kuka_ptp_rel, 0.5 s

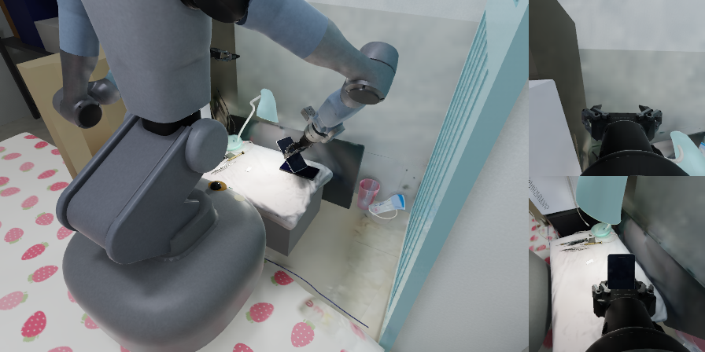R joints -13 48 -63 68 40 -7 -22, 465 -135 165, 22 52 -82, 92 -38 1, 77. L joints 72 -80 -32 -116 -9 24 6, 542 214 496, 96 -14 -24, -15 -99 0, 104. Camera -499 -594 905, 66 41 -63, 53 -85 1

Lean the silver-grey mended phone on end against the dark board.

R: PTP_REL {A1 -8.16, A2 -1.74, A3 7.31, A4 3.95, A5 10.83, A6 1.62, A7 15.95}
R: GRIP(61.3)
